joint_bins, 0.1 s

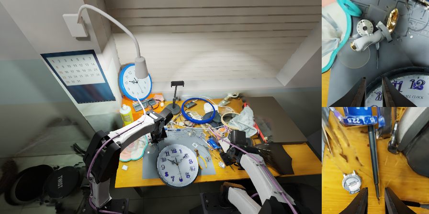R joints -14 58 30 -43 8 -32, 189 -358 73, 27 -22 -94, 24 -93 28, 17. L joints -43 112 90 -63 -6 -57, 298 32 107, 14 1 -99, 25 -97 2, 17. Camera -66 27 822, 65 -4 -76, -6 -100 0

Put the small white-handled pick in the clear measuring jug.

128 135 130 128 128 128 48 128 131 127 130 128 128 48
